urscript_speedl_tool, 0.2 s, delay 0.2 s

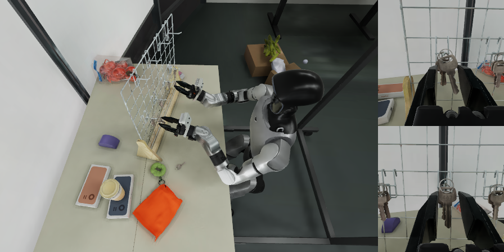R -53 643 614, -89 -40 23, 26 0 97, 24. L -106 640 415, -94 -20 26, 26 0 96, 24. Camera 885, 0 85 52, 100 0 0

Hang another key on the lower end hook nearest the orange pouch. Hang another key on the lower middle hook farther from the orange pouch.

speedl(in_tool([-0.020, -0.002, 0.013, 0.00, 0.00, 0.00]), a=5) # right
rq_move(196) # right
speedl(in_tool([-0.015, -0.001, 0.020, 0.00, 0.00, 0.00]), a=5) # left
rq_move(192) # left
